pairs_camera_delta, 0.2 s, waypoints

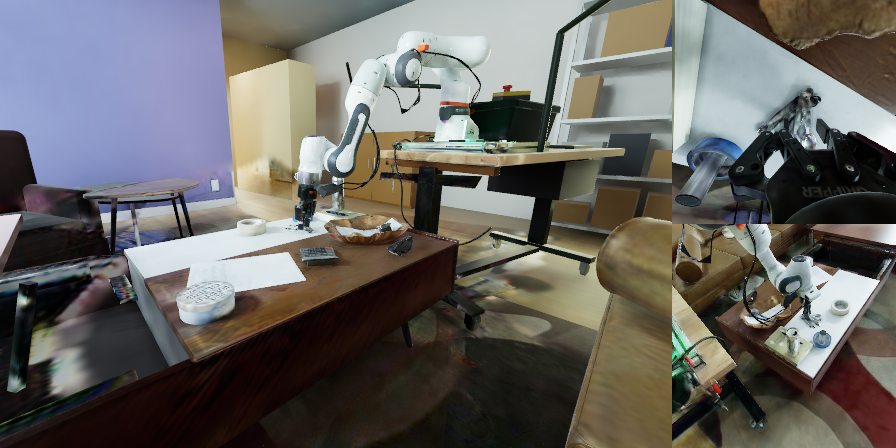R -126 7 1170, -13 95 29, -36 23 -90, 48. Camera 330, 0 -97 -26

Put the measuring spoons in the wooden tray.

position x=-3 y=+5 z=+0 rotation rx=+0.2 ry=-0.2 rz=+0.0 grip=-1
